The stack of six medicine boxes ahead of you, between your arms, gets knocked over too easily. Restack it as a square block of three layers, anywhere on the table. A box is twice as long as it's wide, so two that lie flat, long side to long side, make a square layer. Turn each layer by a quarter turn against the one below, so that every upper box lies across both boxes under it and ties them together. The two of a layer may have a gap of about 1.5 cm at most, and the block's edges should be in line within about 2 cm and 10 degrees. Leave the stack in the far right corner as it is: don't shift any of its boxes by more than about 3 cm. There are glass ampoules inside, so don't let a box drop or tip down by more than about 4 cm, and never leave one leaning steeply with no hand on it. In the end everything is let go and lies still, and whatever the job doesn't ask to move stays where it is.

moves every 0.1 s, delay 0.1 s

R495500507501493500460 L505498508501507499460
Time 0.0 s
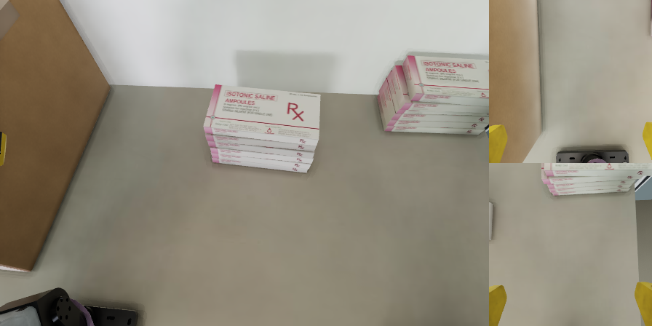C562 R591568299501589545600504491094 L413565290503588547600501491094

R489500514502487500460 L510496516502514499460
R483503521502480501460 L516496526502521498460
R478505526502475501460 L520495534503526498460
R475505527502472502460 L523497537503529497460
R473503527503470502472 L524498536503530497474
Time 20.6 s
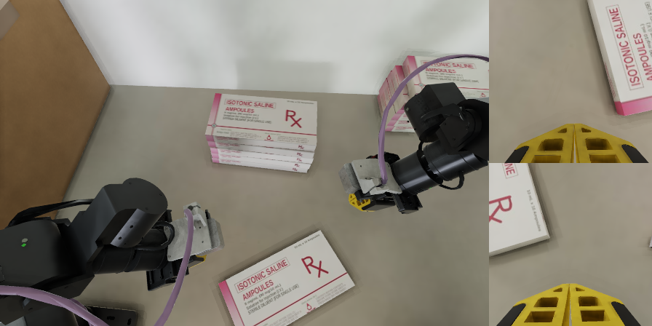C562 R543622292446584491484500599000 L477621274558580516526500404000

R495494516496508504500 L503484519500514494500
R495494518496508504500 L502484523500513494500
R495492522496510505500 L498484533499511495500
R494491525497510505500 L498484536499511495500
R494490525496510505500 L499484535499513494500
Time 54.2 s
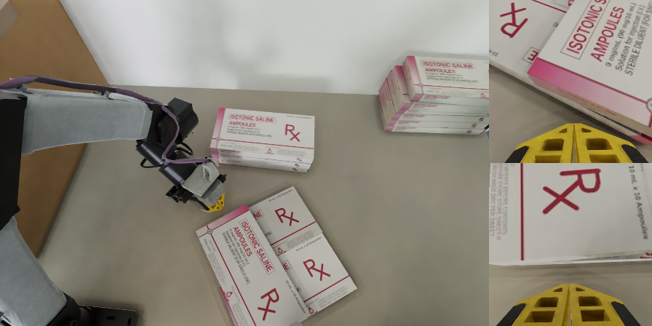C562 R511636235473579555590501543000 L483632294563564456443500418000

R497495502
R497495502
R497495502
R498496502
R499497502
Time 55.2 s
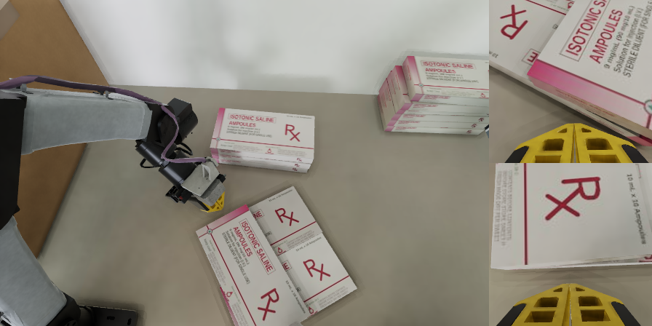C562 R510635235473578556590501543000 L483631294563563456443499418000

R509478506501490495500 L491467510502498501500
R513483513499484493500 L490465518504497501500
R513491525499478494500 L489477524503495503500
R512499533499474496500 L487490526501494505500
R509502534499471498500 L486497525500493506500
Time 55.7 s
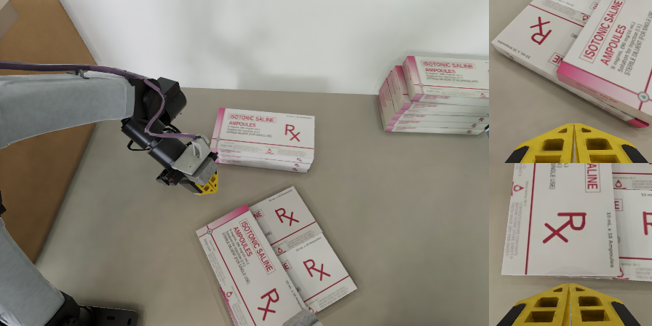C562 R513625241466578553585502552000 L480621301566564460448501415000

R503501531499468500500 L485501525499493507500
R496501516500472500500 L489504516498495507500
R494500515501471501500 L490504516499495507500
R494499518501471502500 L490503516499494506500
R496499519501476503500 L491503516499495506500
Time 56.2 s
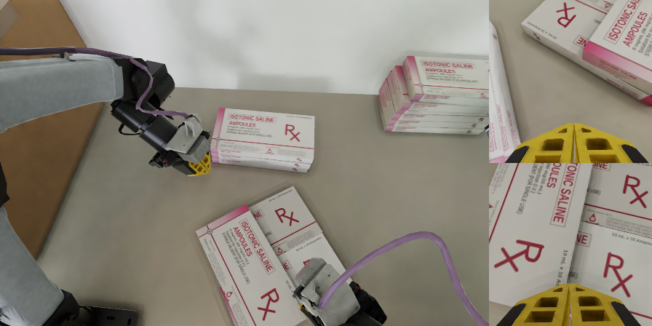C562 R520624257456578544572502569000 L476620310567566467454501411000

R494496519502475505500 L490503517499494506500
R491495519502474505500 L491503517499494506500
R493495523502477505500 L492503515499494506500
R493493525503477506500 L492502516499494506500
R491489527504476507500 L492502517499494506500
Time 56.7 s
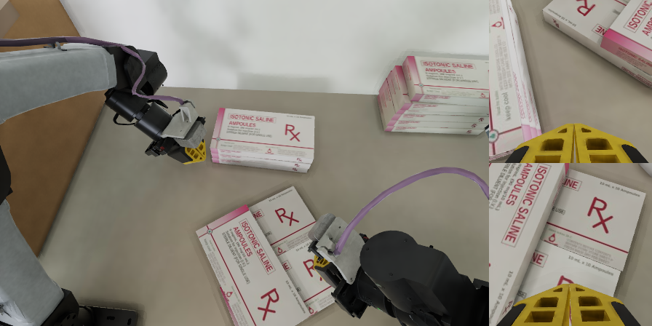C562 R525623269452578539564501577000 L474618316568568471460501408000

R490483530506478508500 L492503517499494506500
R491480535507479509500 L492503517499494506500
R493482536507478509500 L492503517499494506500
R495487532506480508500 L493503515499494506500
R497490531504480507500 L492503517500493506500
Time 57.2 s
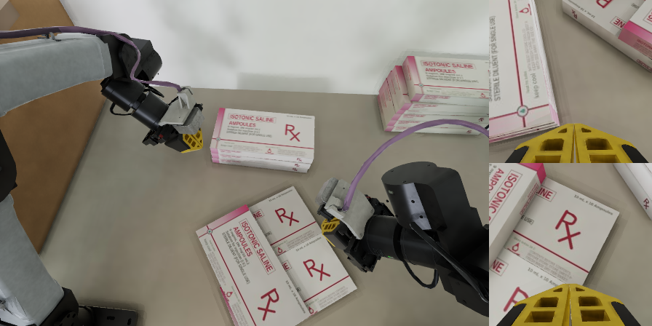C562 R529623283448579532554502584000 L472617323568569476466501406000

R499491532503479506500 L492503518499493506500
R498492525502482506500 L493503517500494505500
R499493525501482506500 L494503518500494505500
R499494525500481507500 L494503517499493506500
R497495522500483507500 L495503516500494505500
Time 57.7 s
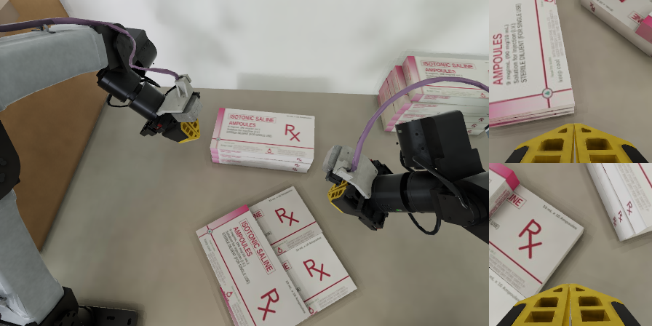C562 R533621296444579525543502590000 L470616328568571481472501404000

R501495526500484506500 L495503516500493505500
R501495525499483506500 L495504517499493505500
R499496522499486506500 L496504516500494505500
R501497525499486506500 L497503518500494505500
R501497524497485505500 L497503518500494505500
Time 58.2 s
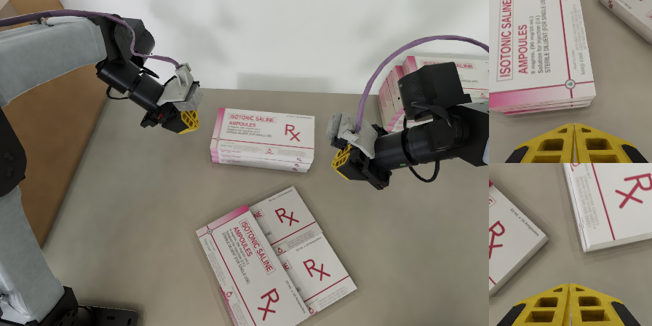C562 R537620310442580517531502595000 L470615333567572485478500403000

R499497523497487506500 L497503517500494505500
R499499522499489506500 L498505515500494505500
R497501515498490506500 L498507513500495504500
R496502516498490506500 L499507514501495504500
R497503517498492506500 L499507514502496504500
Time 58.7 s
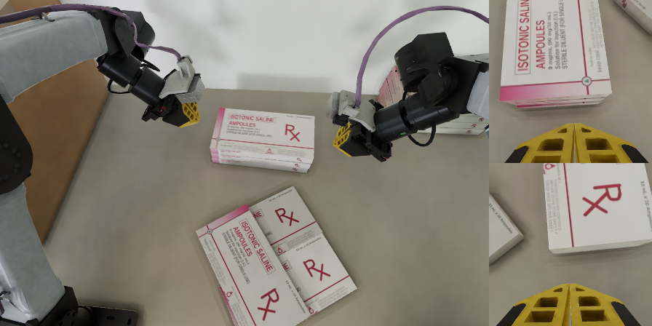C562 R539619321443581511521501598000 L470614337567573488482499402000

R497503512498493506500 L499507514502496504500
R495505507498495507500 L500508512502497503500
R494506505498496507500 L501509511502498503500
R493507505498497507500 L501511509502498503500
R493507507498497507500 L502511509502498503500
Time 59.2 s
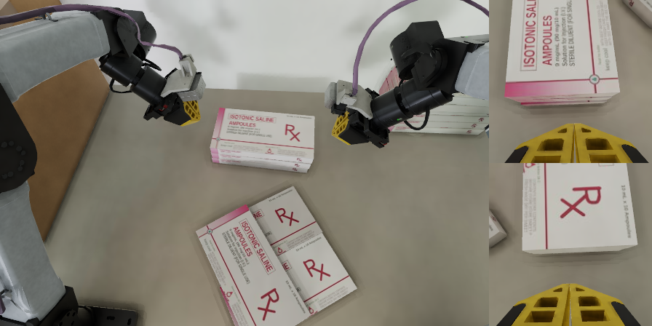C562 R540620327443582509517501599000 L470616338566574488485498401000

R493507508499497508500 L502511508502499503500
R493507507499497508500 L503512507502499503500
R493506505499498508500 L502512506502499503500
R493504504499498508500 L502511506502499503500
R493503503500498508500 L501510505501499503500
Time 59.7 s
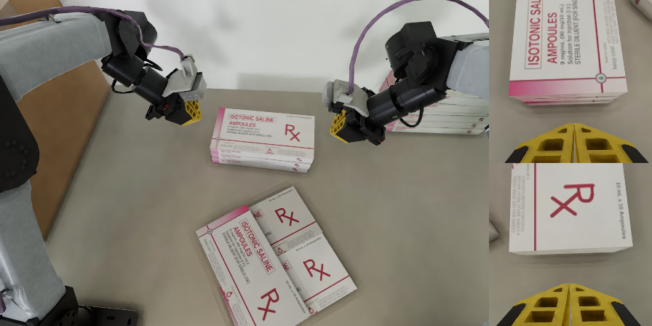C562 R539622329443582508516501599000 L470616340566574490485500401000

R493502503500498508500 L501510504501499503500
R493502502499498508500 L500510504501499503500
R493503501499498508500 L500510504501499503500
R493503501499498508500 L500510503501499503500
R493503502499498508500 L501510503500499503500
R493503501499498508500 L501510503500499503500
R493503501499498508500 L501509503500499503500
R493503501499498508500 L500509503501499503500
R493503501499498508500 L500509503501499503500
R493503501499498508500 L500509503501499503500
R494502501499498507500 L501509503501499503500
R495500501500498505500 L501509503501499503500
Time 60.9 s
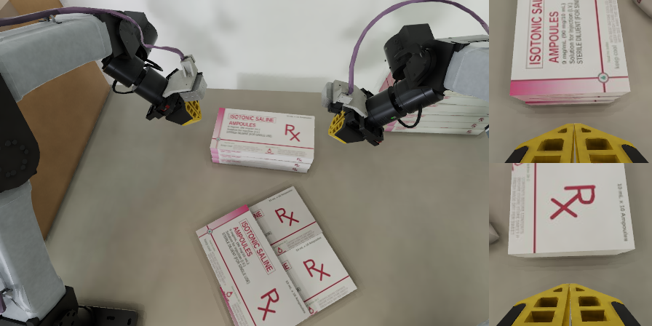C562 R539623329441581507516503599000 L470617340566574490486500401000

R496497501501499504500 L500507503500499503500
R497496501501499503500 L501506503
R497497501 L501506502
R498497500 L501505502
R498497501 L501505502
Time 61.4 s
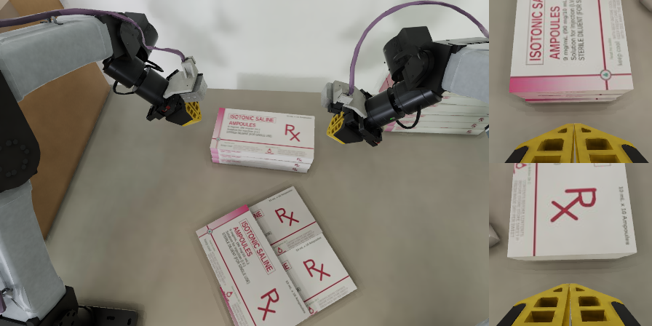C562 R538623330439579507515503599000 L470618340566575491486500401000

R498497501 L501505502
R498497501 L501504502
R498497501 L501505502
R498498500 L501504502
R499498500 L501505502
L501505502
L501504502
L501504502
L501504502
L501505502
R500504504501499500500 L504509506502498502500
R500508509502498500500 L507514510503497501500
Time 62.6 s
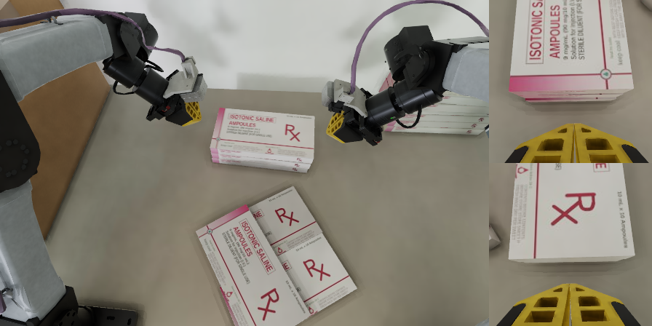C562 R538623330438578507514503599000 L470618340565575491487500401000

R499512509 L509518508503498501500
R498514507 L508520506
R497512504 L507518504
R496511503 L506516503
R496510501 L505512503
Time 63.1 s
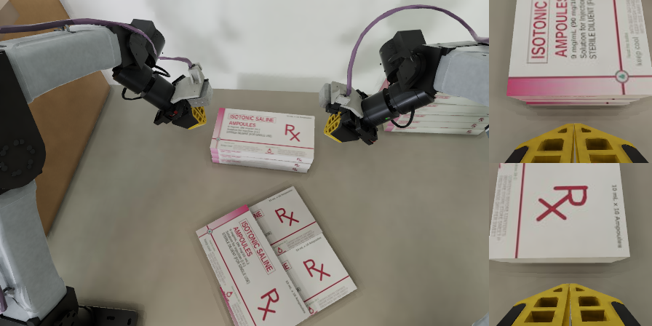C562 R537626333438578507513501599000 L472623342565575493488501401000

R495511498 L505511501500500501500
R495511495497500500500 L506511499
R494513493496500500500 L506512497
R495513492496500500500 L505510497
R495511492496500500500 L504508499
